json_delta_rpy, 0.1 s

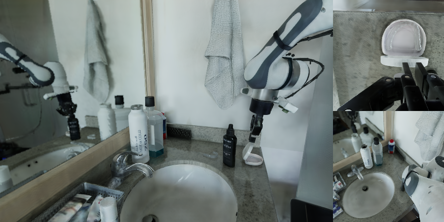R 348 -302 103, 13 0 -99, -21 98 -2, 13. Camera 264 448 402, 54 -81 -25, -84 -55 -3

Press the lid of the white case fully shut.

{"arm": {"position": {"x": -3.2, "y": -0.4, "z": -3.6}, "grip": 0.16}}
